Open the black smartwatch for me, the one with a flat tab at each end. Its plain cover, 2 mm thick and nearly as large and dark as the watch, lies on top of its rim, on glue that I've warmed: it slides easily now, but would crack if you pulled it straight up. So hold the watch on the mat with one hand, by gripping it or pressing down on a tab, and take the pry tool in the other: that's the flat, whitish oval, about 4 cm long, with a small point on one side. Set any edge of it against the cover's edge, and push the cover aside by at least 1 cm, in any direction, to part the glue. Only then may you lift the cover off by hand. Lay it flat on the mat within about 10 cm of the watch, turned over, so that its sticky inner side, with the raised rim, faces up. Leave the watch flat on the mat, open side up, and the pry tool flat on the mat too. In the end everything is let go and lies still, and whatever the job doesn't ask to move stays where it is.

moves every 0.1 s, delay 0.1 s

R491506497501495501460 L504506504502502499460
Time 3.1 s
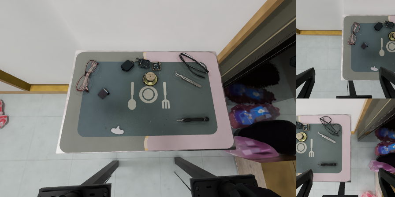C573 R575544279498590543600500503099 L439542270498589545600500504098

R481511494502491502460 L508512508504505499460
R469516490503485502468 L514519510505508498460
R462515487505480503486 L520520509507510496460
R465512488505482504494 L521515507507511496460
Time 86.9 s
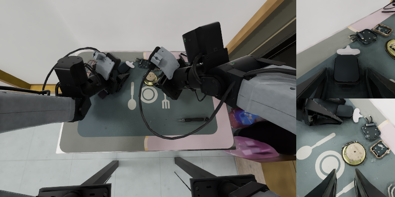C573 R513600295449579533553499585029 L481614311556547568577499437060

R512489476507496511500 L503498503
R510488477507496511500 L504497506498500503500
R509488480508496512500 L506497507497500504500
R507488485507497510500 L506497507499500504500
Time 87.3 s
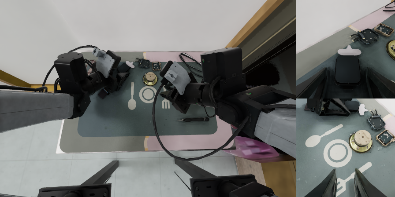C573 R519602286442573536552499585029 L481614312555551566578497437060

R504488487506497509500 L507497507499500504500
R504487489507497508500 L509496508498501505500
R503487493506497507500 L508496507499501504500
R502487496506497506500 L510496509500501503500
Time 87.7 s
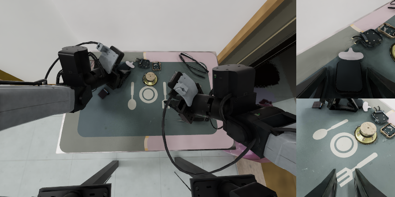C573 R522603281438569538552500585029 L482614314552557563579497438060

R500487498506497506500 L510496510500501503500
R500487498505497505500 L510496510
R499486501505498505500 L510497510
R499485503505498504500 L510498511502502501500
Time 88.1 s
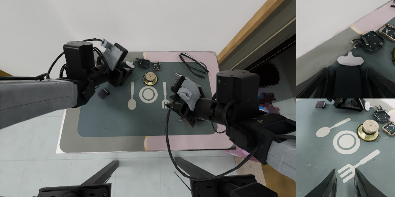C573 R523603279436567538551501586029 L484613315550560562579498439060

R499486503505498504500 L510500510
R499486504505498504500 L510502509
R498487503504498503500 L510504508
R498486504505498503500 L509505506
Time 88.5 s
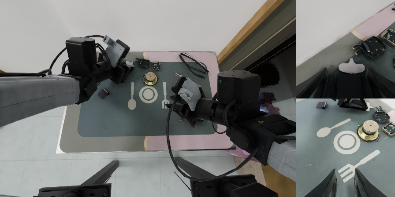C573 R523603278435566538551501586029 L485612318549560563579499439060

R498486504505498503500 L508505505
R498486504505498503500 L507504503
R498486504505498503500 L506504504
R498486504505498503500 L506503504
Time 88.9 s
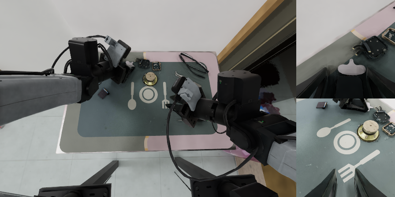C573 R523603278435566538551501586029 L486613318549561562579499438060

R498486504505498503500 L506502504
R499489503504499503500 L506501504
R499492503502499502500 L507501504
R499495502 L506501504
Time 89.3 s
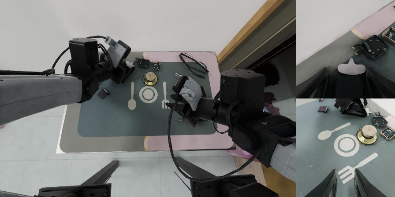C573 R522600279434564539550499587029 L486614318549561562579499438060

R499496502 L506500504
R500496502 L506501504
R500497503 L506501504
R500497503 L506501504
R500497503 L506501504
R500497503 L506501504
